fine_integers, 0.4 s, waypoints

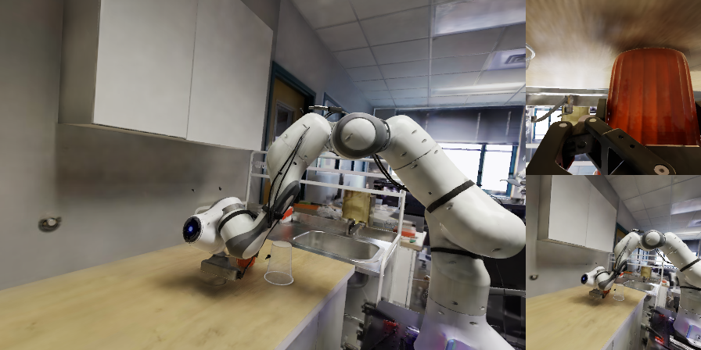R 626 -9 51, 11 -90 -42, 99 12 0, 80. Camera 85 759 389, 54 -84 -5, -83 -55 9
62613,-880,5113,14198,15909,-8993,8015

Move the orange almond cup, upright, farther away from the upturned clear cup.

58880,10559,8141,13152,16596,-8362,4038
